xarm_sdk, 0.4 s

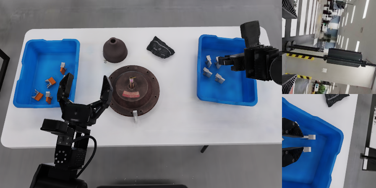R 598 -338 122, 56 11 -82, 21 -98 1, 21. L 448 152 315, 98 -15 13, -16 -97 15, 104. Camera 147 5 864, 38 -1 -93, -1 -100 0
right.set_servo_cartesian([597.7, -338.0, 122.0, 179.4, -35.1, 12.5])
right.set_gripper_position(169)
left.set_servo_cartesian([448.1, 152.4, 314.6, 50.8, -78.6, 120.2])
left.set_gripper_position(850)

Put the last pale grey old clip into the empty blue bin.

right.set_servo_cartesian([579.1, -314.7, 119.8, 179.5, -35.0, 12.3])
right.set_gripper_position(172)
